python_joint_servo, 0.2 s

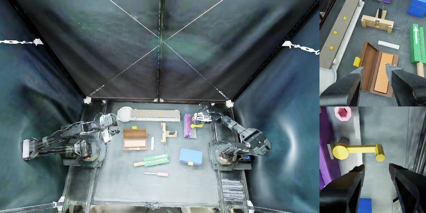R joints -57 -11 39 0 63 36, 213 -321 109, 0 -1 -100, -3 -100 1, 33. L joints 20 -50 40 1 50 -1, 93 226 301, 26 -71 -65, -94 -34 -1, 30. Camera -218 -1 1239, 44 -1 -90, 2 -100 2
right.servo_j([-0.994, -0.195, 0.673, 0.007, 1.093, 0.627])
right.gripper.move(0.033)
left.servo_j([0.341, -0.870, 0.699, 0.020, 0.875, -0.014])
left.gripper.move(0.030)

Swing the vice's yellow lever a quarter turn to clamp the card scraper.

right.servo_j([-1.014, -0.201, 0.701, 0.012, 1.073, 0.606])
right.gripper.move(0.034)
